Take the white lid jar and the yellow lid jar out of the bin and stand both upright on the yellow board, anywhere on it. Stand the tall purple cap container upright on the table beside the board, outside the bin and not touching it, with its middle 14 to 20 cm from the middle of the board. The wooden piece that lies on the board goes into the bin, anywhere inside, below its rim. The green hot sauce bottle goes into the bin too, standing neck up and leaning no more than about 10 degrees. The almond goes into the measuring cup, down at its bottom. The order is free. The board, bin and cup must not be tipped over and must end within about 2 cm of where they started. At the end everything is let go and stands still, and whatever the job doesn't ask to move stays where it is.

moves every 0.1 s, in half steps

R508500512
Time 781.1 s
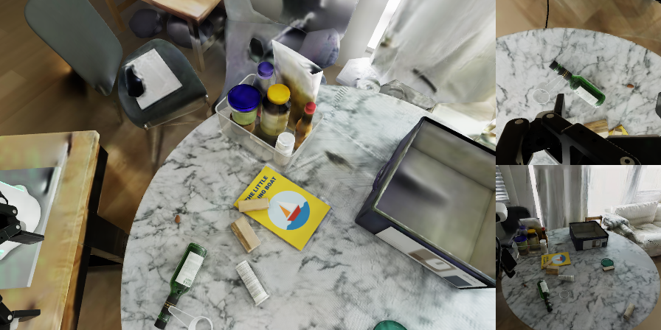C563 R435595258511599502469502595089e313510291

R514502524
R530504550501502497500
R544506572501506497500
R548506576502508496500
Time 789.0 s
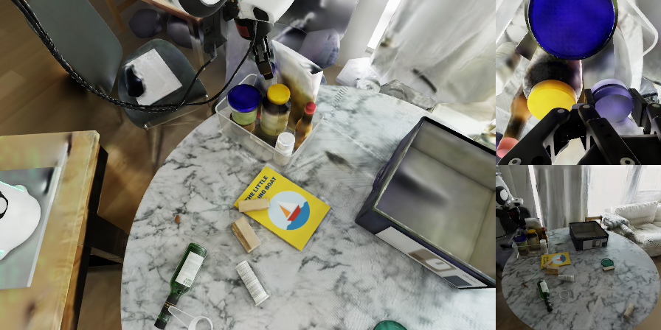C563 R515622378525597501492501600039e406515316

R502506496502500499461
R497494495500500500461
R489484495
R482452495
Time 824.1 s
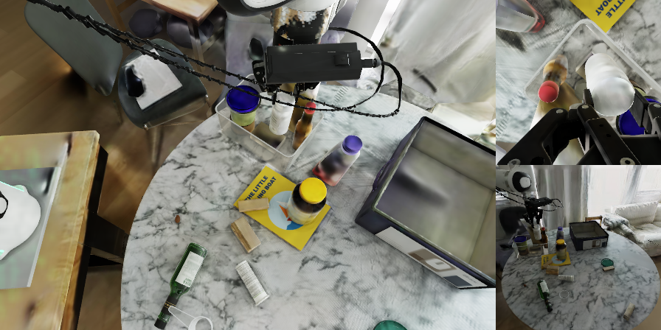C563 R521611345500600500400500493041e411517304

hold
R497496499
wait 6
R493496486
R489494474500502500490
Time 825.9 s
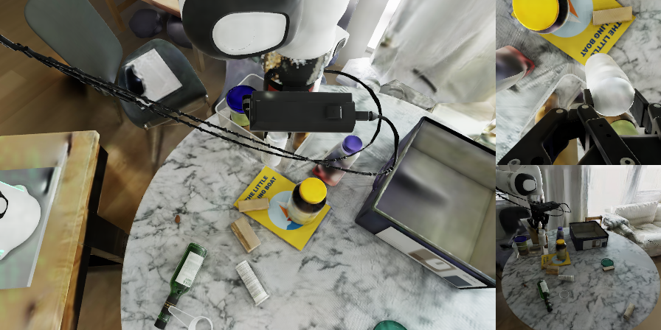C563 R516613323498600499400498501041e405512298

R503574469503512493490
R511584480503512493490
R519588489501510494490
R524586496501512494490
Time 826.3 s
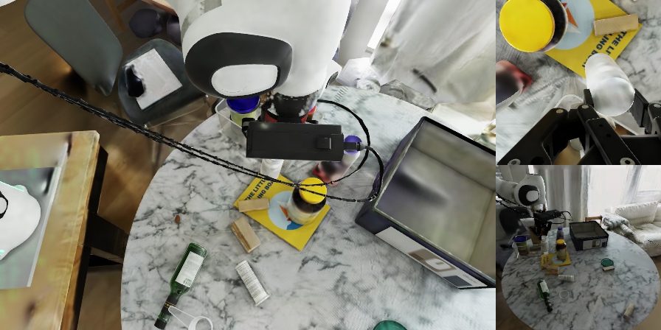C563 R516624320498600500400498504041e408513297

R520564498501510494490
R519556499501510494490
R519546499499510496490
R517542500498510494490
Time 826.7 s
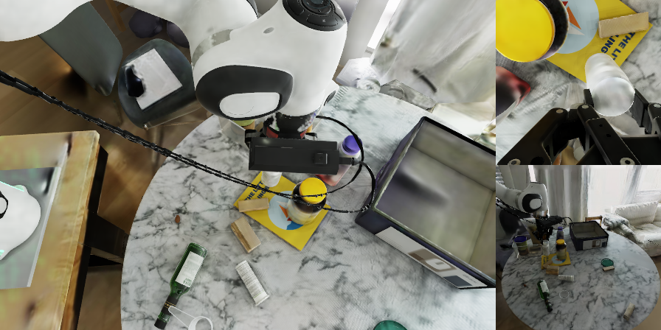C563 R517631320498600501400497506041e411516297

R519540499498508494490
R519538499498508494490
R516532499498508494490
R516530499498508494490
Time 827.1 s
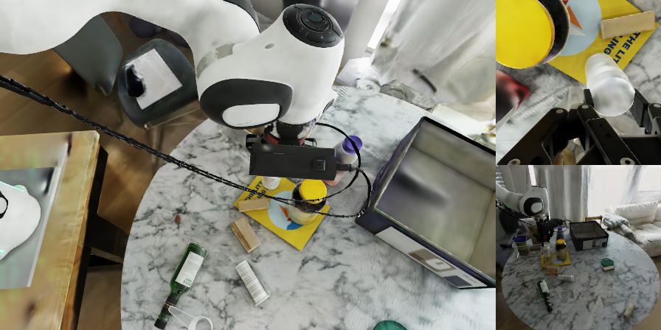C563 R518635320498600502400497506041e413518297

R516528499498508494490
R514530500498506494490
R514530500498506494490
R514524500497506495490
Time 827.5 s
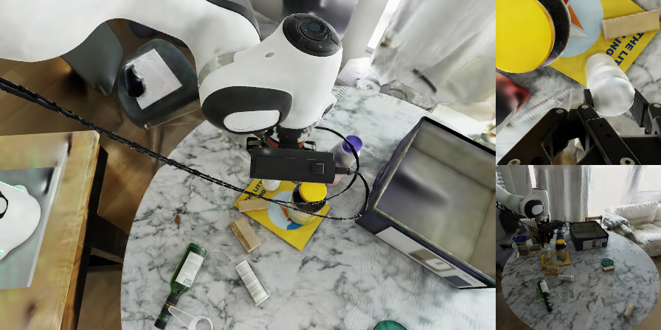C563 R518638320498600502400497507041e414519297

R513518498497506495490
R513514498495506493490
R514510500497506492490
R514510500497506492490
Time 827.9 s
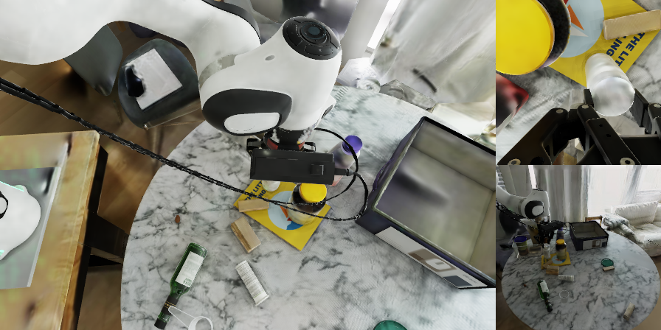C563 R518638320498600502400498507041e415519297

R513510498495506493490
R509512499497506495490
R503510498
R501506497
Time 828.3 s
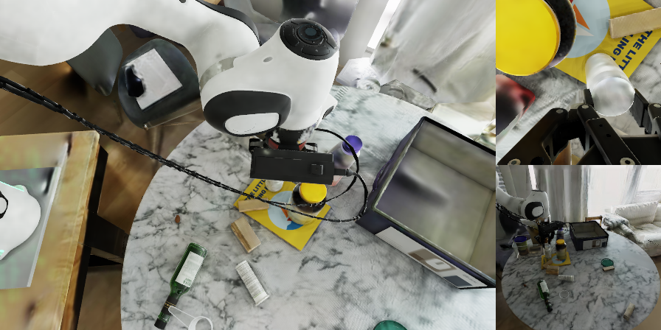C563 R520640320500600501400500510041e415520298

R499502496
R498498497
R498498497
hold
R497498499
R497496499
R497496499
R497496499
R497496499
R497496499
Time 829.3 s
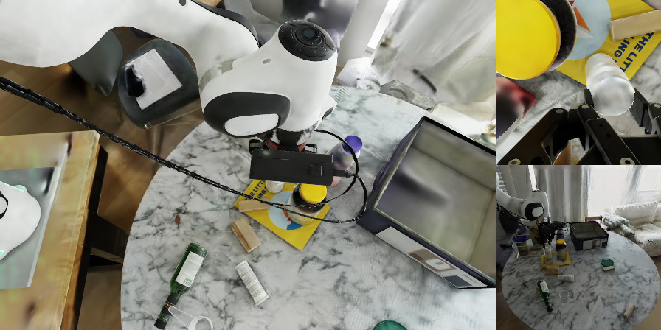C563 R520640319501600501400500510041e415520298

R497496499500498500516
R497498499500498500516
R497498499500498500516
R497500499500500500510
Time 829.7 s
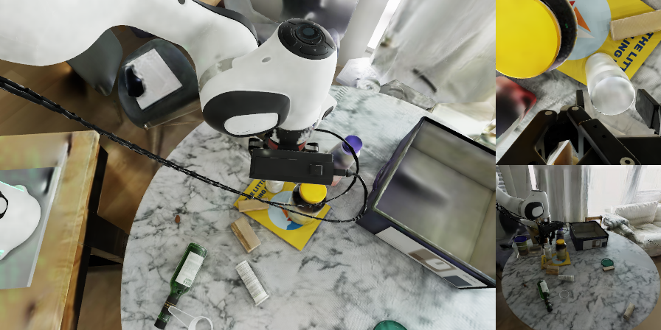C563 R520640319501600501400501510057e415519298

R497488499
R497476499
R492462496501506502500
R486450490499514503500
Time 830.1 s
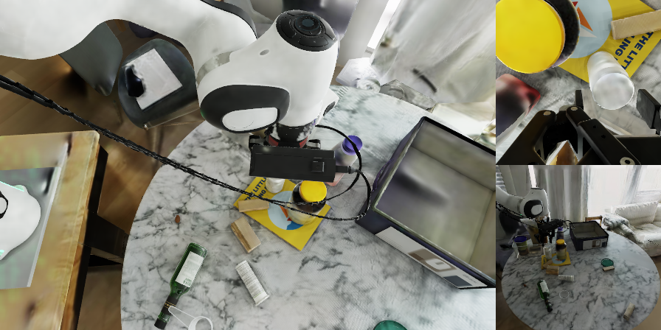C563 R521636319503600500401502511057e413518298

R472460480501528504500
R464474472502540506500
R455490466502548506500
R449498465505554507500
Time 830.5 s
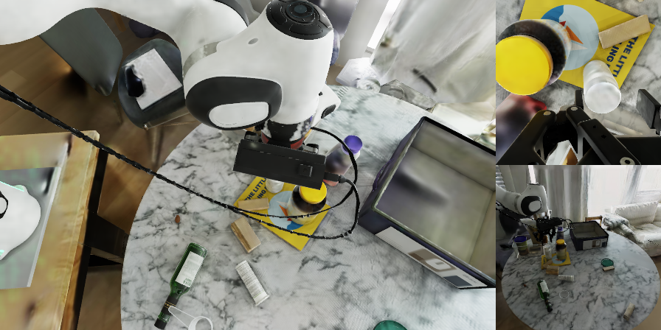C563 R517632314502600499404503528057e409514297

R452506470505558507495
R459510475505558504495
R467520484506558501494
R473528489504558499500
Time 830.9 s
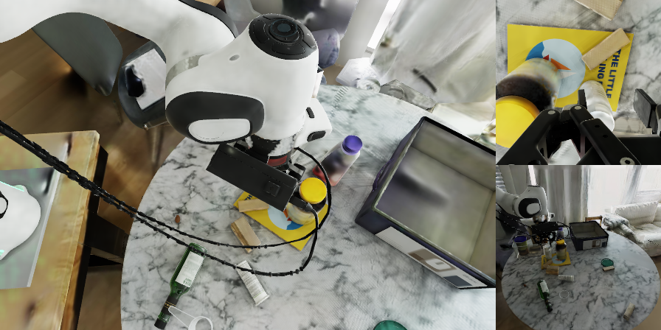C563 R511633309500600498416501554051e406512297

R478538493504560499490
R483544497504560499491
R487548499504560499493
R491550501504558499500
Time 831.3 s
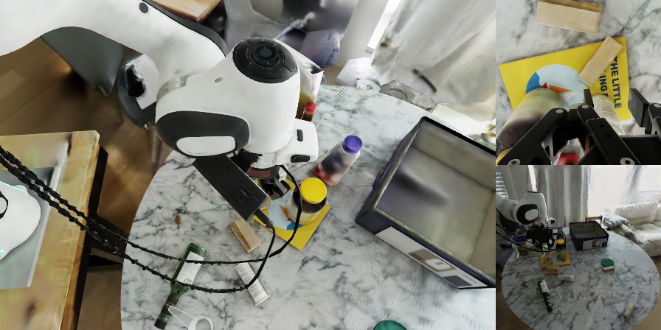C563 R508639306501600498435502576041e406512297

R494554502506558501500
R498560501504558502500
R501560502504556502500
R504558502503550501500
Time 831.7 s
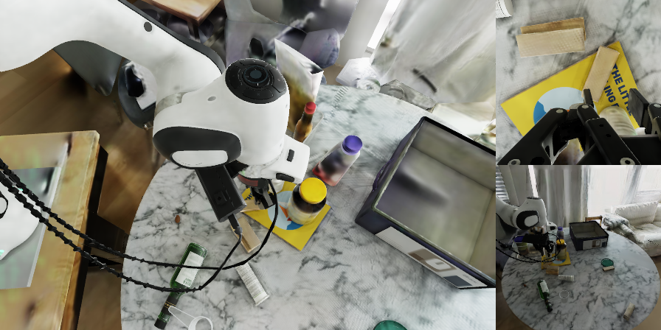C563 R506645305500600499458501591041e407513298

R505552504503542501500
R506538505503530501500
R509532506503526501500
R509530506503524501500
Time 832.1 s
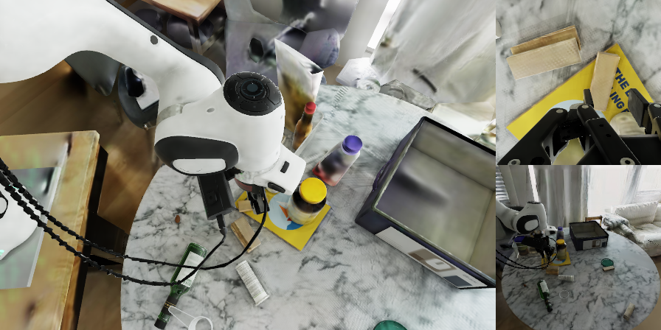C563 R505649304500600499472501596041e409514299

R509532506503524501500
R506534505503524501500
R506534505503522501500
R506532505503520501500
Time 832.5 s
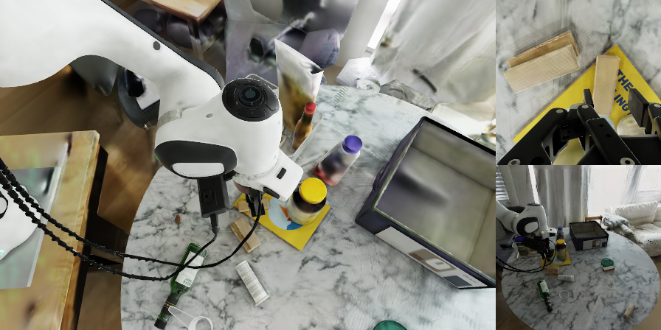C563 R505652304500600499482501598041e410515300

R509526506503514501500
R510522508503510501500
R510518508503508501500
R510516508503506501500
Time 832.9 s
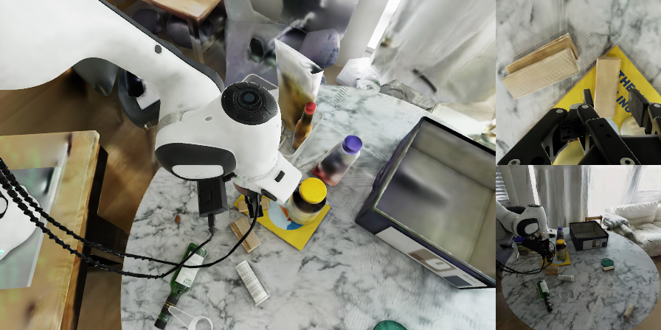C563 R504653304501600499486501599041e410515300

R510516508
R510516508
R510514508
R511512505
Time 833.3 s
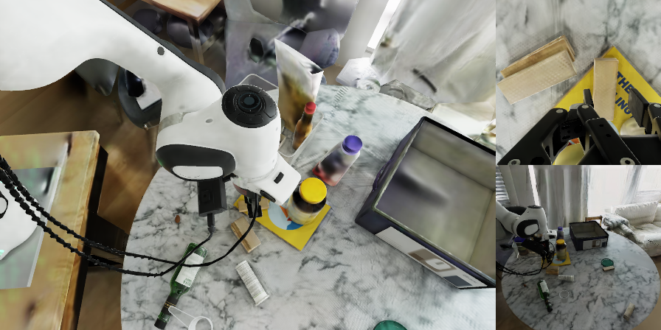C563 R504654305500600500488500599041e411516300

R512506504
R510502500
R507498500
hold
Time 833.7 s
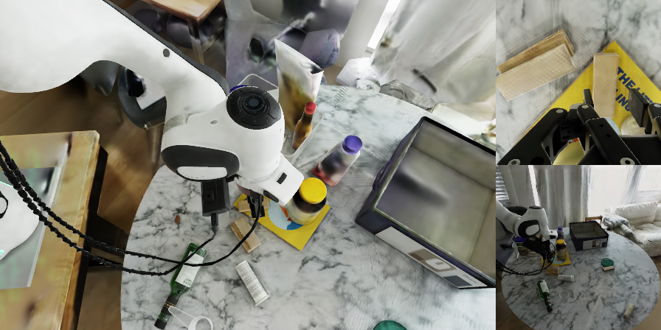C563 R506655305501600500488500599041e412517301

hold
R496498501
R496498501
R496498501
R496498501
R496498501
R496498501
R496498501
R496498501
R496498501
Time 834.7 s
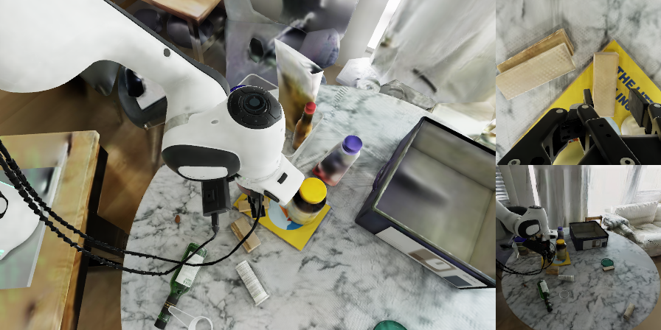C563 R506655305500600500488500599041e412517301

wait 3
R500506500
R500514500
R502530499
R502546499
R503550498
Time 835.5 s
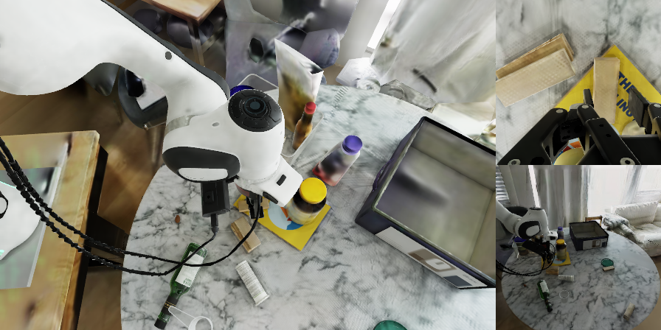C563 R505657305499600500488500599041e413518301

R509550499
R516536499
R519524499
R520516501501500494460
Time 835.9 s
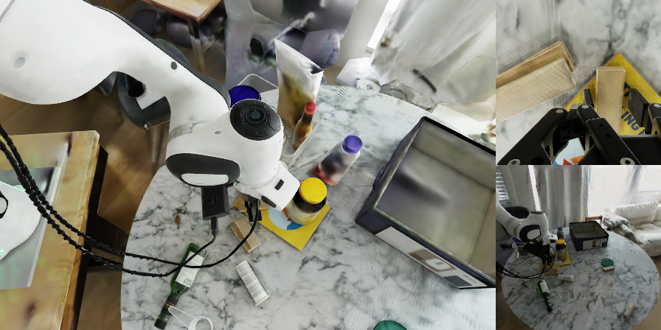C563 R504662304498600499488500599040e415520301

R520512501501500494460
R517510500501500494461
R513512501502500496471
R510512500501500497476
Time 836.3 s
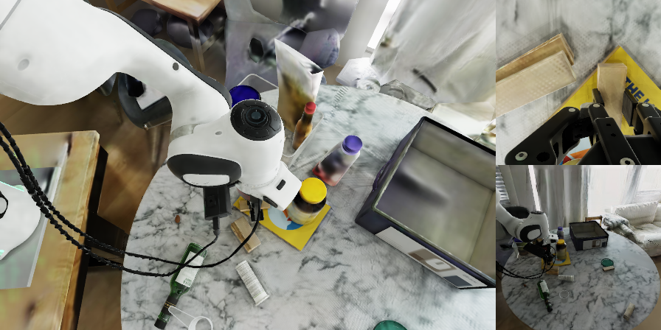C563 R506662305499600500488500599025e416520301

R507512500502500499476
R504502499502500499476
R502494499
R497472499
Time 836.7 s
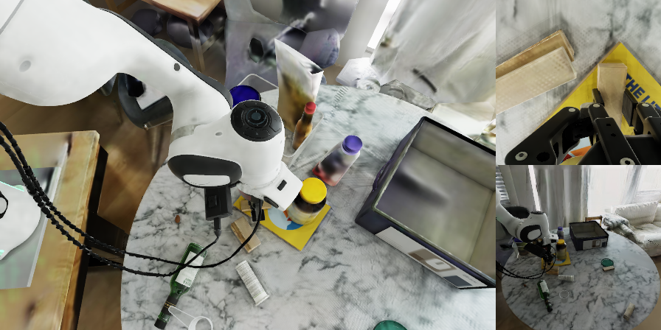C563 R506662305500600500489500599025e416521301

R496450498
R494444499
R489440498
R482448498
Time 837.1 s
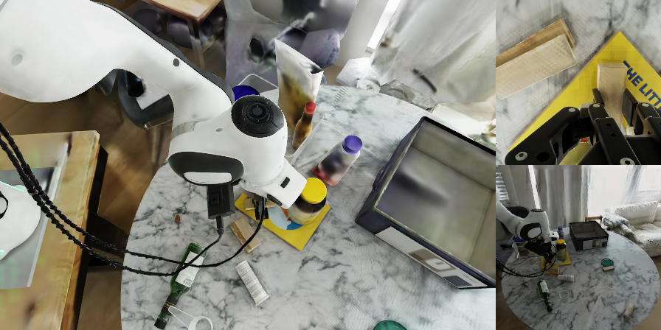C563 R509658305502600500489500599025e415520301

R476456497
R473466496500500507490
R472470498500500507490
R472472498500500507490
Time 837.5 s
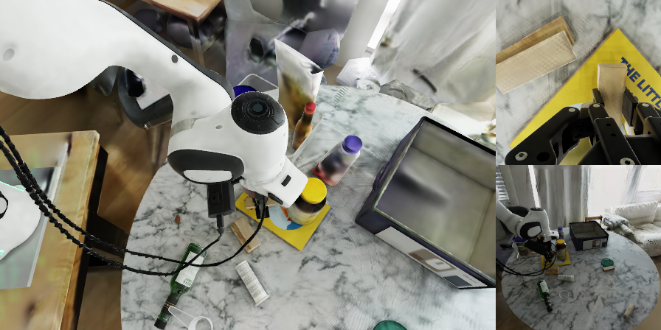C563 R509657305502600500489500599024e414519301

R473470496499500506490
R476472497
R481478496
R483488497
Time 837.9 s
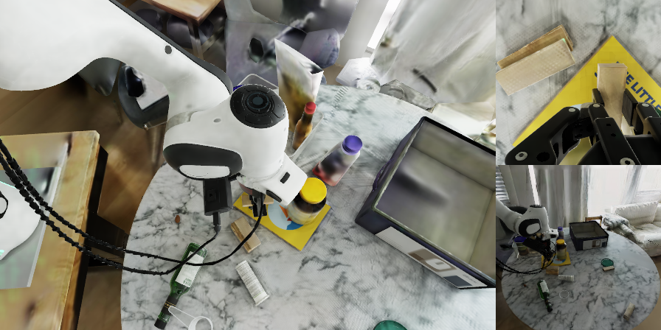C563 R507653305500600501489499599024e412517301

R489498495
R495504496
R501506497
R505506497
